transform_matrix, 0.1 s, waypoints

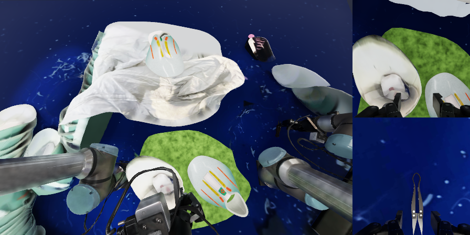R 285 -591 39, 0 0 -100, 38 93 0, 48. L 69 114 342, 0 0 -100, 33 -94 0, 54. Camera 250 104 663, 16 -1 -99, -1 -100 1
right matrix: -0.926 0.378 0.003 0.285 0.378 0.926 -0.001 -0.591 -0.004 0.000 -1.000 0.039; gripper: 0.048
left matrix: 0.945 0.327 0.004 0.069 0.327 -0.945 -0.002 0.114 0.003 0.003 -1.000 0.342; gripper: 0.054

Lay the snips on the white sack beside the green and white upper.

right matrix: -0.930 0.367 0.003 0.279 0.367 0.930 -0.002 -0.588 -0.003 -0.001 -1.000 0.023
left matrix: 0.945 0.328 -0.001 0.069 0.328 -0.945 0.004 0.114 0.000 -0.004 -1.000 0.341; gripper: 0.053
